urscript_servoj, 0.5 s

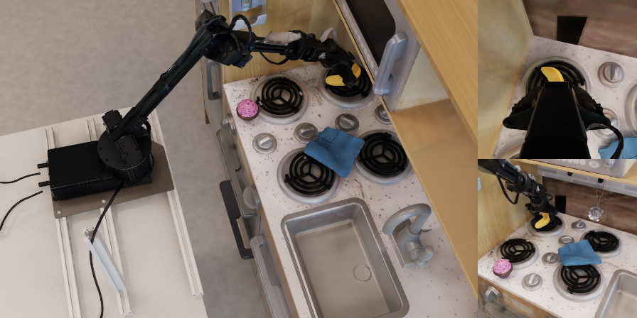R joints 18 51 -15 0 19 1, 493 155 60, 55 16 -82, 29 -96 1, 42. Camera 81 -606 1148, 11 48 -87, 98 -22 0
servoj([0.3079, 0.8925, -0.2628, -0.0009, 0.3276, 0.0162])
rq_move(40)

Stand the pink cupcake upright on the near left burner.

servoj([0.3136, 0.8730, -0.2500, 0.0002, 0.3267, 0.0164])
rq_move(36)
